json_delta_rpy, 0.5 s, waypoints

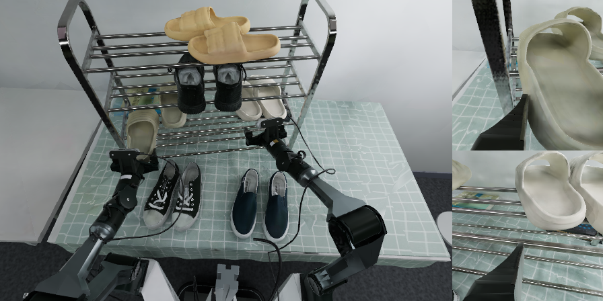R 469 -98 231, 87 33 -37, 34 -94 -3, 94. L 329 299 235, 95 8 -31, 9 -100 0, 88. Camera -113 10 907, 57 1 -82, 5 -100 3

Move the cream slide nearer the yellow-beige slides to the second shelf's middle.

{"right": {"position": {"x": 9.2, "y": 8.2, "z": 14.2}, "rotation": {"roll": 0.5, "pitch": -5.1, "yaw": -0.2}, "grip": 1.00}, "left": {"position": {"x": -65.4, "y": 8.6, "z": -5.2}, "rotation": {"roll": -0.6, "pitch": 5.2, "yaw": -2.1}, "grip": 0.86}}
